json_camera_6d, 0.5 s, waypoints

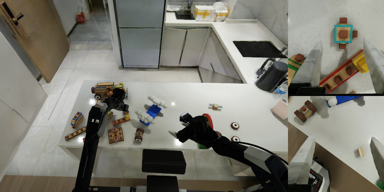R 176 171 805, -44 -8 90, 83 -42 37, 78. L -149 87 1070, 14 21 97, 96 20 -19, 55. Camera 957, 1 -64 -77
{"right": {"position": [0.176, 0.171, 0.805], "rotation": [-0.351, -0.902, -0.252, 0.829, -0.424, 0.365], "gripper": 0.078}, "left": {"position": [-0.149, 0.087, 1.070], "rotation": [0.232, -0.957, 0.172, 0.962, 0.200, -0.186], "gripper": 0.055}}

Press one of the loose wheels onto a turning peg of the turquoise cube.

{"right": {"position": [0.176, 0.171, 0.805], "rotation": [-0.352, -0.902, -0.251, 0.828, -0.425, 0.365], "gripper": 0.079}, "left": {"position": [-0.146, 0.083, 1.075], "rotation": [0.292, -0.945, 0.148, 0.943, 0.259, -0.207], "gripper": 0.056}}
